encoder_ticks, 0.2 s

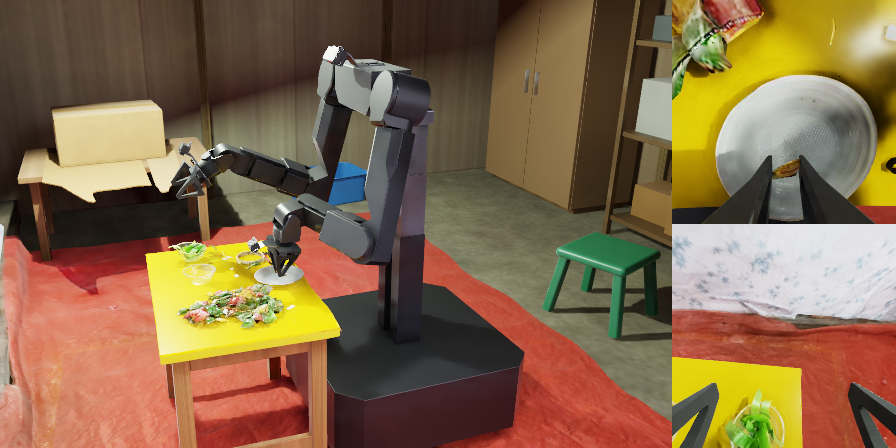R joints -11 10 0 -104 -3 2 57, 613 -260 222, 85 -6 -53, 1 -99 13, 99. L joints 16 -11 -68 100 31 76 -74, 383 13 34, 13 -12 -98, 14 -98 14, 20. Torso joints 164. Base. Camera 836 1691 807, -33 -88 -34, -94 35 0
1919,2160,2043,865,2011,2065,2700,99,2230,1924,1279,3183,2395,2918,1210,20,164,0,0,2048

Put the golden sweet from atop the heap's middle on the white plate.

1919,2160,2043,865,2011,2065,2700,99,2230,1925,1280,3181,2396,2916,1212,16,164,0,0,2048
